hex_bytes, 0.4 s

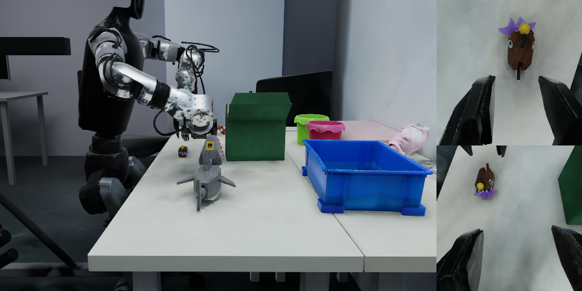R -53 196 1037, -8 57 82, 100 1 9, 61. L -99 207 1162, 2 100 -9, -100 1 -1, 40. Camera 272, 0 20 98, 100 0 0

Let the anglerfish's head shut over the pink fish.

8008008008008008003B88007FA7C48047FF7FF7FE
